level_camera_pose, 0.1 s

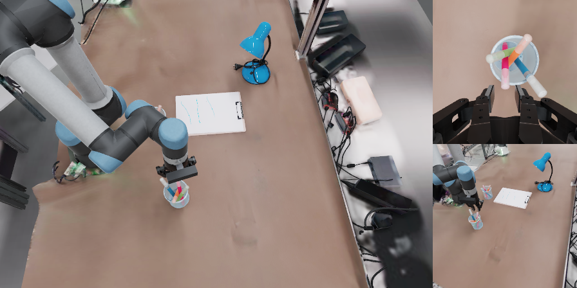R -135 927 347, -9 100 -4, -93 -9 -35, 30. Camera 1081, 0 89 45, 100 0 0
R466732337491600496407491465030

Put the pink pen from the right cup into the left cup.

R465738336490599495407489465030
